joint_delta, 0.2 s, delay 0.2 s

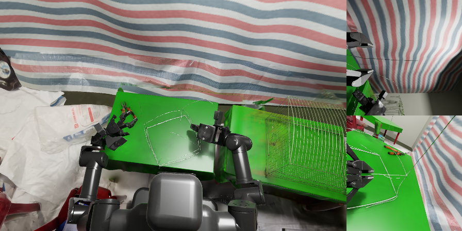R joints -17 -22 10 -83 -61 59 13, 529 -110 104, 47 74 -48, 28 -64 -71, 3. L joints 3 32 -1 -94 38 -5 -48, 510 222 272, 63 -76 17, -77 -64 -1, 44. Camera 15 4 1340, 43 0 -90, 2 -100 1

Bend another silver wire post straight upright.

R500500500500500500500539 L530508508460511535539501
